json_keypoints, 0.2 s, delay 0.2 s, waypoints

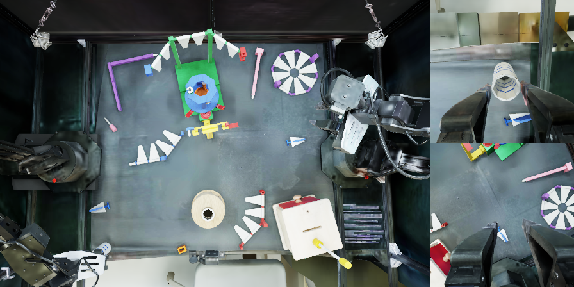R 93 -241 301, 22 47 -85, 92 -40 1, 30. L -279 346 105, -25 1 -97, -1 100 1, 36. Camera -20 6 857, 9 -2 -100, -1 -100 2
{"right": {"points": [67.3, -298.2, 403.8, 70.4, -231.5, 301.0, 115.9, -251.4, 301.5]}, "left": {"points": [-249.4, 344.8, 221.1, -279.2, 373.5, 105.1, -278.8, 318.0, 104.6]}}

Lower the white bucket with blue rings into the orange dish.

{"right": {"points": [67.6, -297.5, 403.7, 71.1, -231.2, 300.6, 116.3, -251.7, 300.9]}, "left": {"points": [-227.5, 288.8, 263.4, -260.9, 291.8, 147.8, -256.4, 272.3, 147.7]}}
